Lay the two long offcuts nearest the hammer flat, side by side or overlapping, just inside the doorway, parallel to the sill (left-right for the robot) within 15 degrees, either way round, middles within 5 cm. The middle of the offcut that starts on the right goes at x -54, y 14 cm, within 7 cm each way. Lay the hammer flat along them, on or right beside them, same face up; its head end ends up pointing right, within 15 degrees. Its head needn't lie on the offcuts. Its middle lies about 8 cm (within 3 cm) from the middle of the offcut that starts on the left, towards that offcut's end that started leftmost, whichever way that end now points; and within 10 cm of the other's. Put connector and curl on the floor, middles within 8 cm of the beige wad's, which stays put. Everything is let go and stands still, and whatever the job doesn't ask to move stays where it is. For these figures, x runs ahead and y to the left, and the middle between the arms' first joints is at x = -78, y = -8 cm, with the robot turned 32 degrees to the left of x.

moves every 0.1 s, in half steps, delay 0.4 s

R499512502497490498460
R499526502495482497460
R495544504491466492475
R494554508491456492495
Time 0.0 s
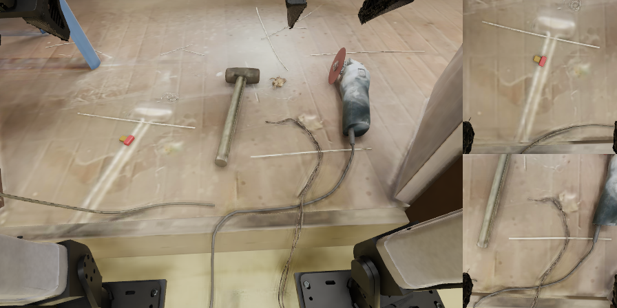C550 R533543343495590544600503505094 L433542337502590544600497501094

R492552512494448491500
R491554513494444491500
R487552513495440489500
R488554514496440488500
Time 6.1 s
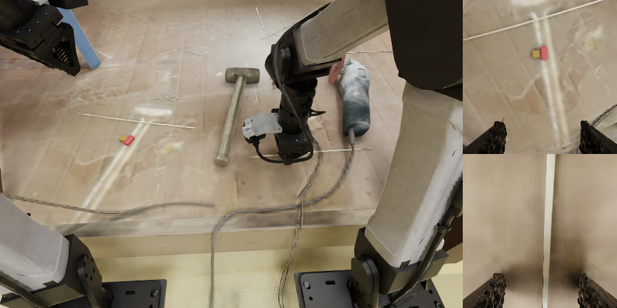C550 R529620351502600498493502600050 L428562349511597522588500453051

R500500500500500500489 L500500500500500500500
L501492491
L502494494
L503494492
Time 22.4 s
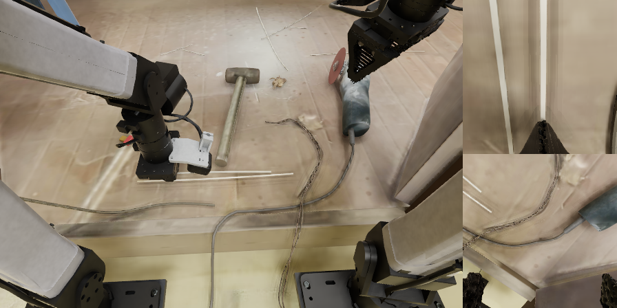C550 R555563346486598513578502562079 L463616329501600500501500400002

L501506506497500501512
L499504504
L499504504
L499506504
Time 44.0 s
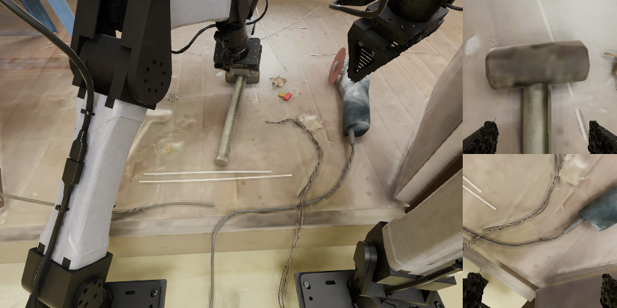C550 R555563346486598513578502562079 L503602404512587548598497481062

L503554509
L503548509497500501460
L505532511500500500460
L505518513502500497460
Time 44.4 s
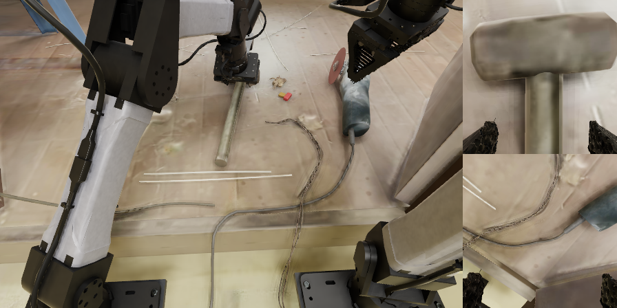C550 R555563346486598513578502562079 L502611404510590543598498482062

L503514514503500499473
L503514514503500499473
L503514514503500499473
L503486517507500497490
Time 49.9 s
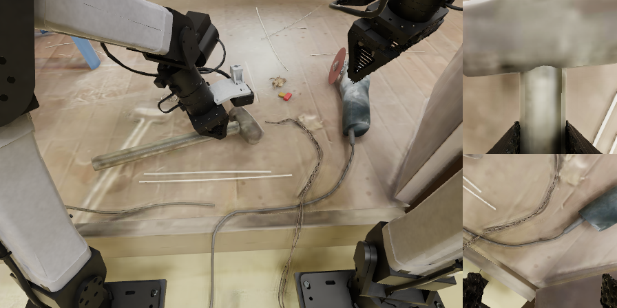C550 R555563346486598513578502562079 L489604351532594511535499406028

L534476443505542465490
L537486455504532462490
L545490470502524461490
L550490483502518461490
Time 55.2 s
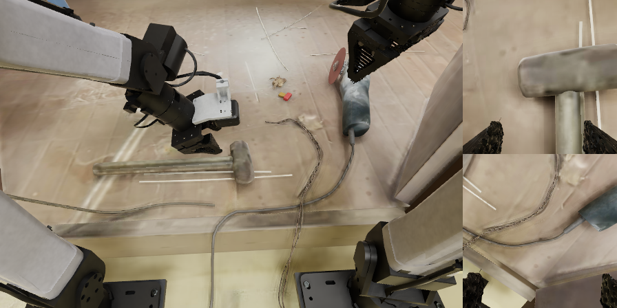C550 R555563346486598513578502562079 L489598343555581518502520402055

L450522541476458510500
L443532546472454513525
L437536547471450514525
L440534542474454514513
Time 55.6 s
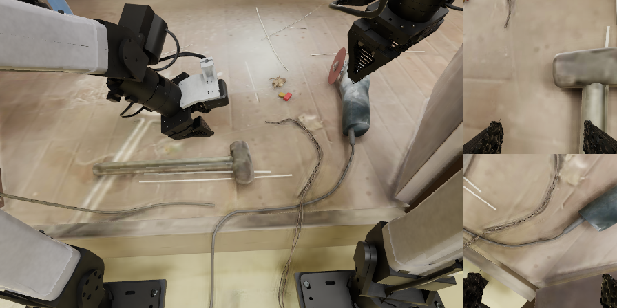C550 R555563346486598513578502562079 L484593349555579527513524404055

L436534544472452513500
L434536545469450513500
L440536539471454511500
L437540537468450512500
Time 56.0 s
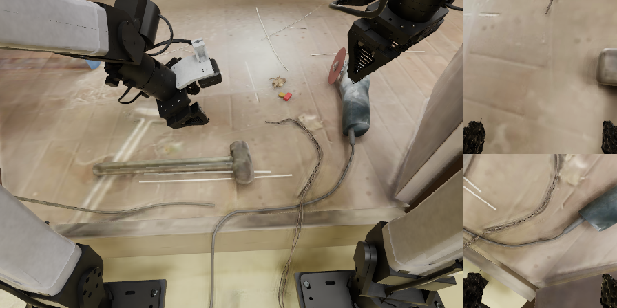C550 R555563346486598513578502562079 L479592360550580534530521407080

L433544535466448511500
L439544526466452511500
L434544530466450511500
L431546531464448510500
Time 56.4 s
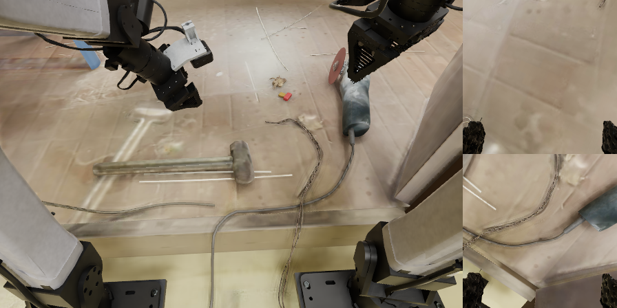C550 R555563346486598513578502562079 L474591371543581540546519413080

L437546525466452508500
L432548526464450507500
L430550528462448506500
L438548521464452507500
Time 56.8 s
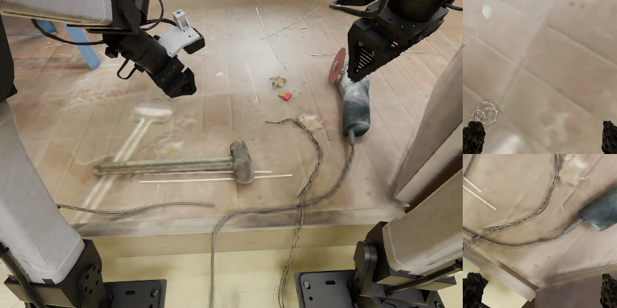C550 R555563346486598513578502562079 L469591381536582544561515422080

L436550520464450507500
L439552512464452507500
L442552511464454507500
L444564501464460507500
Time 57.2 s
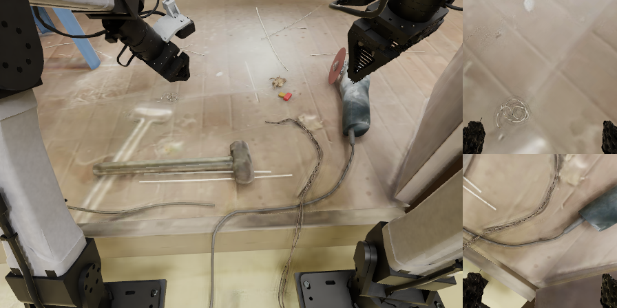C550 R555563346486598513578502562079 L463590392530584546574510434080

L451574486461466508500
L456578480463470509500
L461576476464474510500
L464566471467478509500
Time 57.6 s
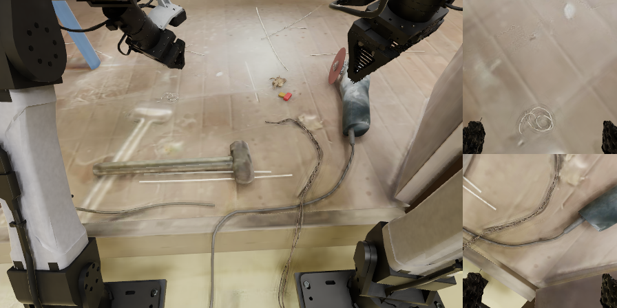C550 R555563346486598513578502562079 L458590401524585547584506446080

L466562468470482509500
L467562466472484510500
L470566465472484510500
L472570467471486511500
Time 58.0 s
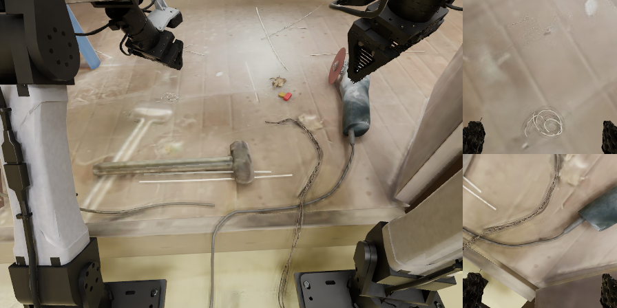C550 R555563346486598513578502562079 L456594404521587544588503453080

L472570467471486511500
L472562467473488511500
L473554465473488511500
L473550465474488509500
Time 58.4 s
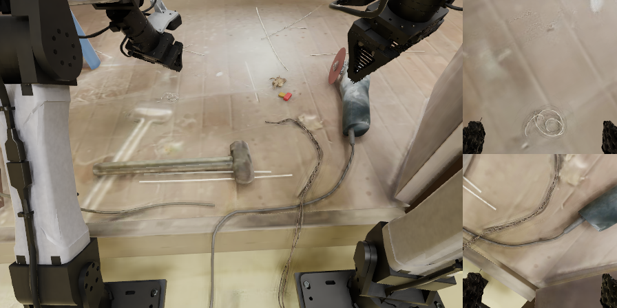C550 R555563346486598513578502562079 L456596404520588542589501455080

L473548465476488510500
L473550465476488510500
L473550465474488509500
L473550465474488509500
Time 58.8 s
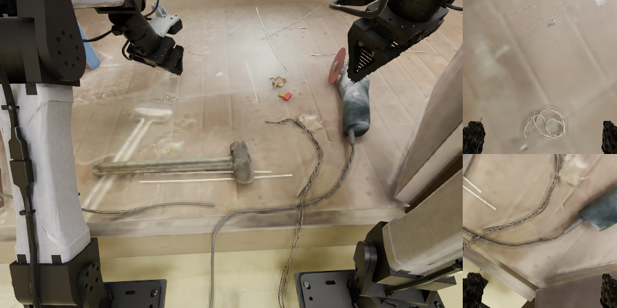C550 R555563346486598513578502562079 L455598404520589541589501455080

L473550465476488510500
L473550465476488510500
L473550465476488510500
L473550465474488509500
L473550465474488509500
L476546467477488509500
L479538471480490508500
L480532472482490509500
L480532472483492508500
L482532473483492508500
L483532472481492507500
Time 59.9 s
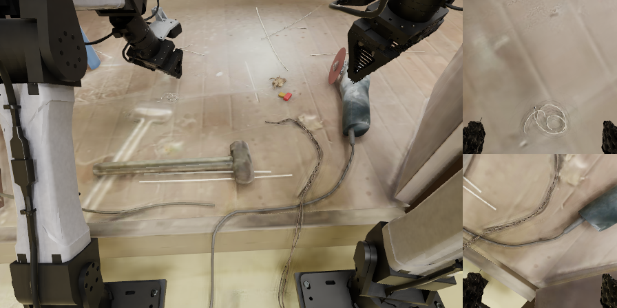C550 R555563346486598513578502562079 L455600403518590539590500456080

L482532473481492507500
L482532473483492508500
L482532473483492508500
L482532473483492508500
L482532473483492508500
L482532473483492508500
L500500500500500500500
L500500500500500500500
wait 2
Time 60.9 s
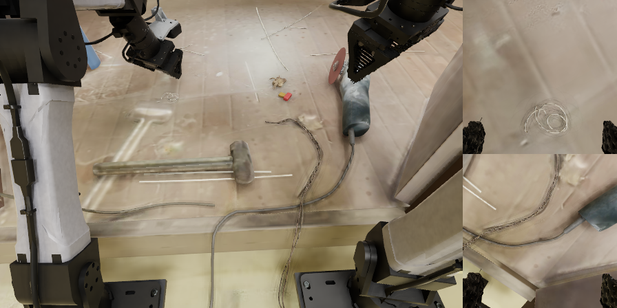C550 R555563346486598513578502562079 L454600403518591538590501457080

L499514494497510501491
L499528487496518502491
L498550482491522503494
L500568478488524504500
L503576478484522502500
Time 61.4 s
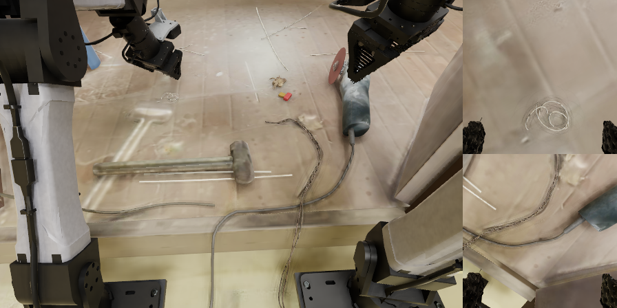C550 R555563346486598513578502562079 L454600403517591538590501457078

L505572479486518500500
L507558483488514499500
L506546487491510499500
L506538487492508497500
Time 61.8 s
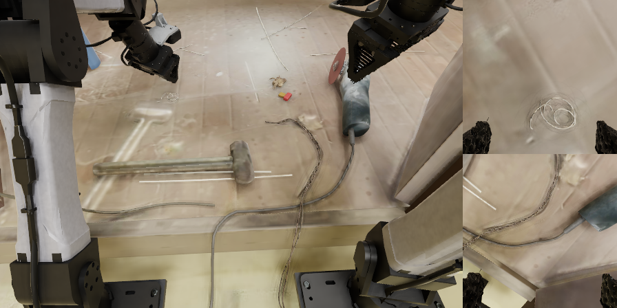C550 R555563346486598513578502562079 L452604402517592535588502452071

L507530490494508498500
L507530490494508498500
L507530493494506498500
L507534493494506498500
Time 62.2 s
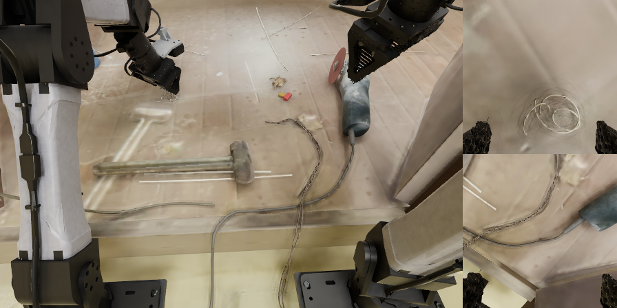C550 R555563346486598513578502562079 L452611401517594530586501448071

L506534494494506498500
L508524496495506497500
L507516497497506498500
L506508499499506497500
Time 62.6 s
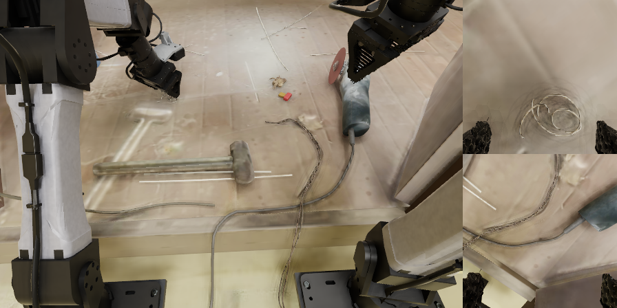C550 R555563346486598513578502562079 L452614400517594528585500448071

L507504500499506497500
L507504500499506497500
L507504500499506497500
L507504500499506497500
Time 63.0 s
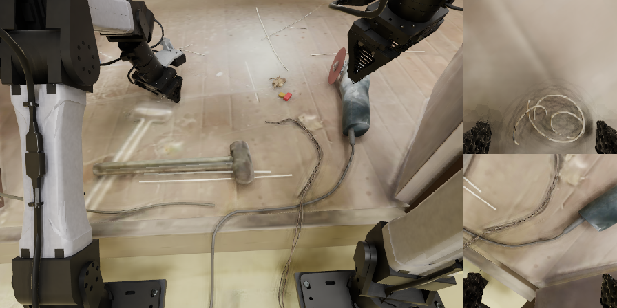C550 R555563346486598513578502562079 L452617399517595526585499448071

L507504500499506497500
L506504499499506497500
L506504499
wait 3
L501510498
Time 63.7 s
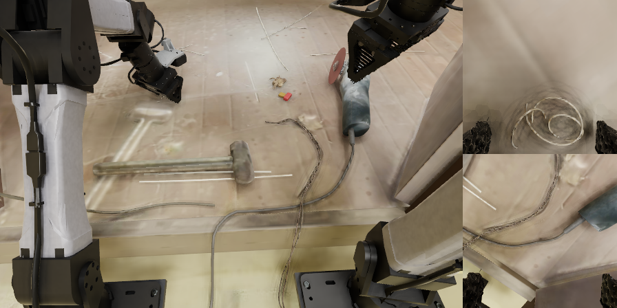C550 R555563346486598513578502562079 L453617400518595525584498446071

L501520498
L501520498497500501460
L500518500497500501460
L501516496496500499460
L500516493496500499460
L500516490496500499460
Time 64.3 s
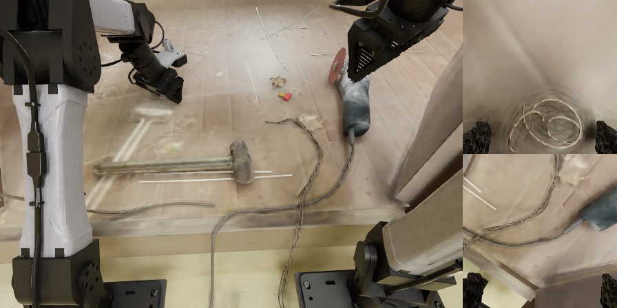C550 R555563346486598513578502562079 L453618400519595525584498446062

L500516490496500499460
L500488490500500500490
L500460490506500499490
L519428493514498497490
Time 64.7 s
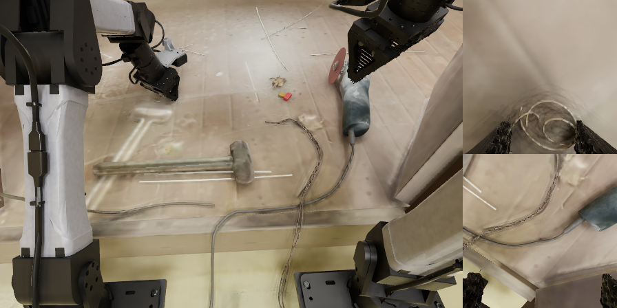C550 R555563346486598513578502562079 L453618401519595526584498446045

L538398497521498495490
L565400508526494491490
L589412522529492489490
L605442523525492488490
L584466515518492488490
L576472515515488488490
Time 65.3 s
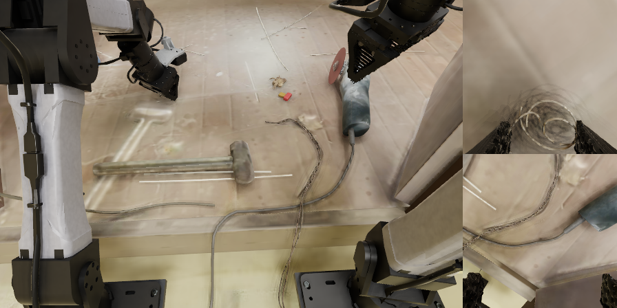C550 R555563346486598513578502562079 L454614400519594528584499446045

L574474519518486488490
L584474523519484486490
L571478517517486490490
L574480519516486491490
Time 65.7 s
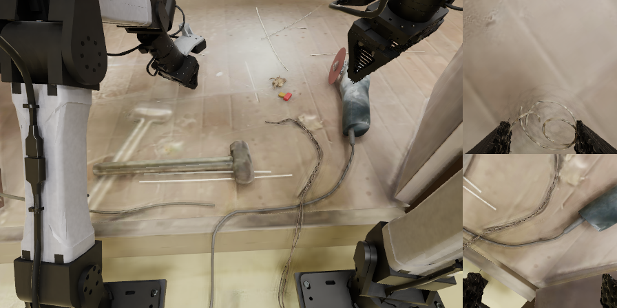C550 R555563346486598513578502562079 L469609402524590536583500445045

L572488522517484492490
L577492525517482492490
L565496522514484493490
L569504523514484493490
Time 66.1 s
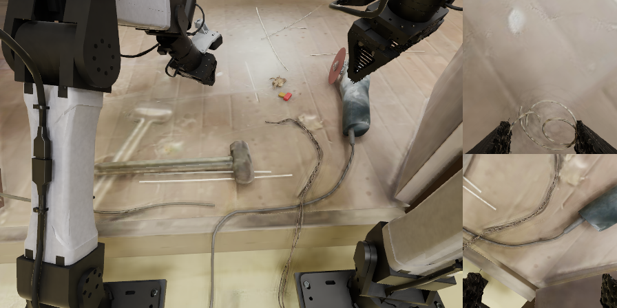C550 R555563346486598513578502562079 L481607404528586542584498446045

L569500530517484492490
L573494535520482492490
L562486533519486493490
L555482533516486494490
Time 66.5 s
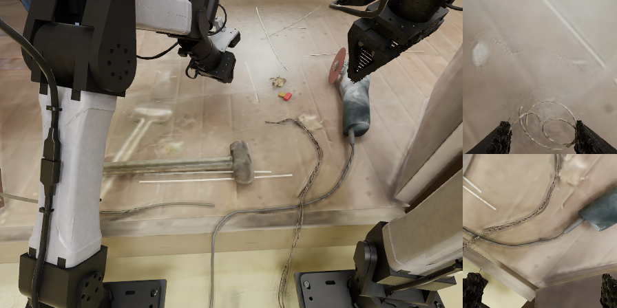C550 R555563346486598513578502562079 L493607405531583546585497448045

L544484532515486496490
L536488532512486496490
L535494524511486498490
L531496521509488497490
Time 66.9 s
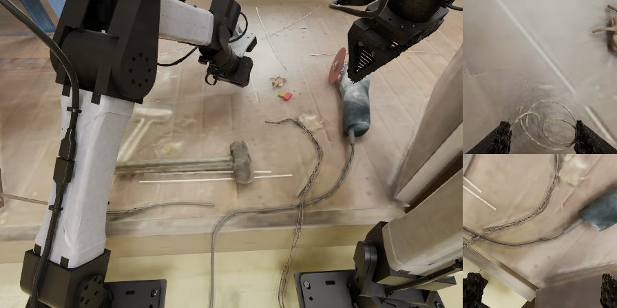C550 R555563346486598513578502562079 L504610406532581549586496449045

L520492516508488498490
L517490518508490498490
L515490517508490498490
L518492517507490500490
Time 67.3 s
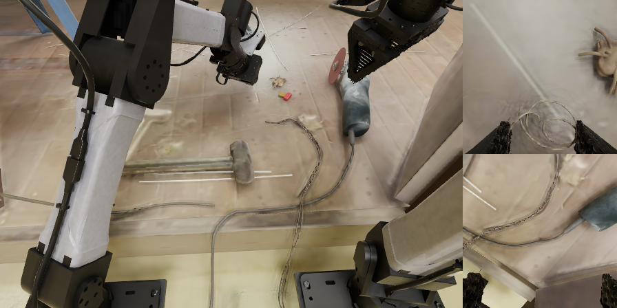C550 R555563346486598513578502562079 L510610408532579552587496451045

L520498513506490502490
L522500510504490501490
L514500507503490502490
L507498504503490502490
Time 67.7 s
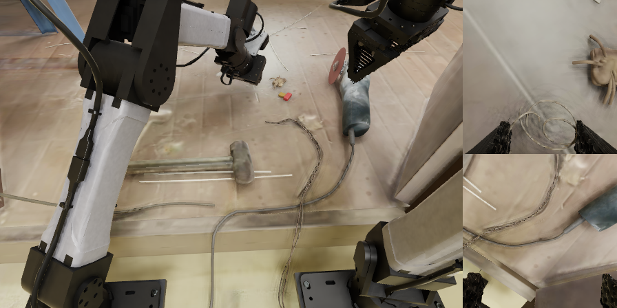C550 R555563346486598513578502562079 L512611410533579553587496452045

L501496503503490502490
L499496502502492501490
L499496502502492501490
L499498502502492501490
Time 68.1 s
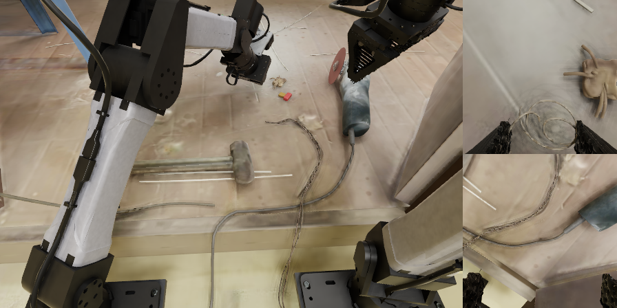C550 R555563346486598513578502562079 L515611411533578554587497452044

L501498503502492501490
L501496503502492501490
L501496503502492501490
L501496503502492501490
L499498502502492501490
L498514503501492503490
L498528503498492503490
L498536503497494505490
L498536503498494503490
L498528503498494503490
